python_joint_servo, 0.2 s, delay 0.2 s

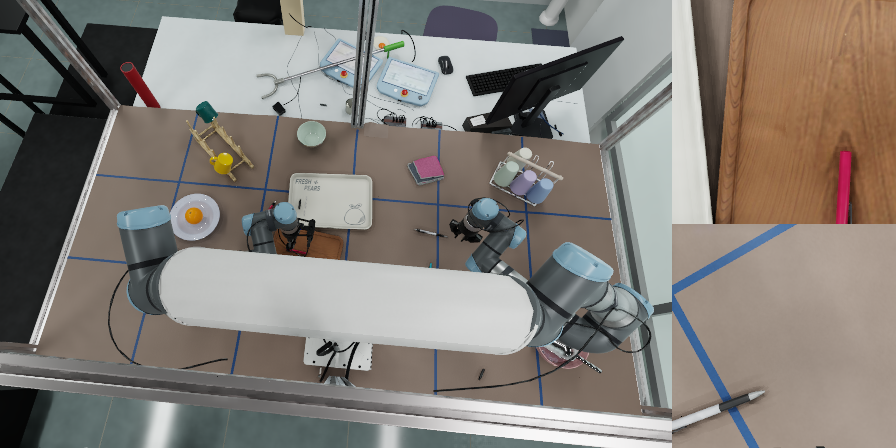R joints 47 -93 112 -76 120 83, 403 -467 117, 0 -1 -100, -49 -87 1, 26. L joints -28 -110 -106 -97 -109 22, 356 221 57, 0 0 -100, -100 4 0, 20. Camera -146 8 1650, 35 2 -94, 8 -100 1
right.servo_j([0.817, -1.619, 1.962, -1.319, 2.094, 1.444])
right.gripper.move(0.026)
left.servo_j([-0.481, -1.912, -1.858, -1.693, -1.899, 0.382])
left.gripper.move(0.020)

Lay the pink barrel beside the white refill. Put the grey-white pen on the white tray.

right.servo_j([0.814, -1.615, 1.961, -1.323, 2.093, 1.454])
left.servo_j([-0.470, -1.898, -1.873, -1.695, -1.891, 0.423])
